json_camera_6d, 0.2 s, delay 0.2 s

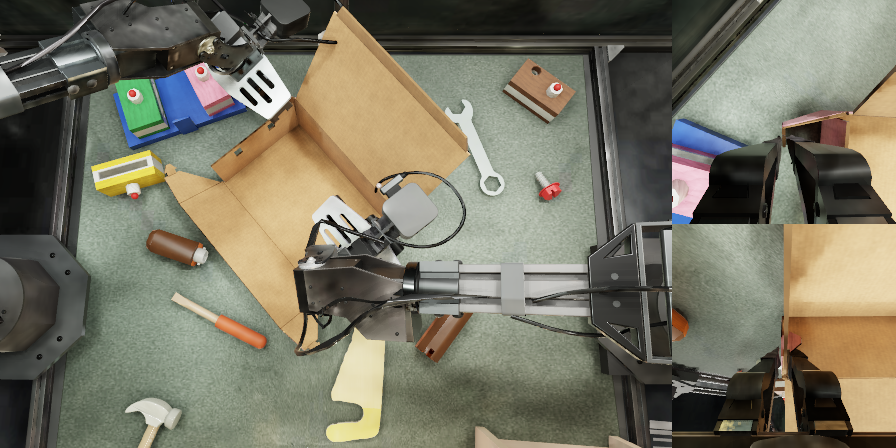R 73 14 648, 44 -23 87, -65 -75 13, 5. L -109 -192 689, 19 0 98, 69 71 -14, 3. Camera 712, 0 -18 -98
{"right": {"position": [0.073, 0.014, 0.648], "rotation": [-0.624, 0.618, 0.478, -0.648, -0.751, 0.127], "gripper": 0.005}, "left": {"position": [-0.109, -0.192, 0.689], "rotation": [0.698, -0.704, -0.134, 0.690, 0.710, -0.138], "gripper": 0.003}}

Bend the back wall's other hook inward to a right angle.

{"right": {"position": [0.073, 0.014, 0.652], "rotation": [-0.624, 0.619, 0.477, -0.647, -0.752, 0.130], "gripper": 0.001}, "left": {"position": [-0.108, -0.184, 0.686], "rotation": [0.446, -0.889, -0.104, 0.889, 0.453, -0.061], "gripper": 0.000}}
